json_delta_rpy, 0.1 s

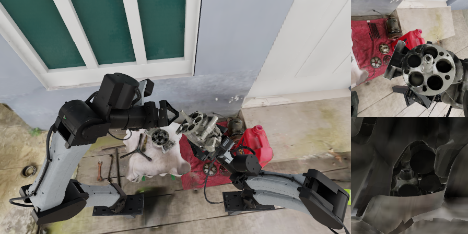R 170 -53 323, 49 69 54, 69 -68 24, 92. L 167 68 425, 41 -65 -64, -26 -76 60, 98. Camera -154 36 900, 56 -1 -83, -3 -100 -1

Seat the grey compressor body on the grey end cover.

{"right": {"position": {"x": -0.4, "y": -0.4, "z": 0.6}, "grip": 0.53}, "left": {"position": {"x": -0.6, "y": -1.4, "z": 2.9}, "rotation": {"roll": -0.2, "pitch": 0.0, "yaw": -0.4}}}
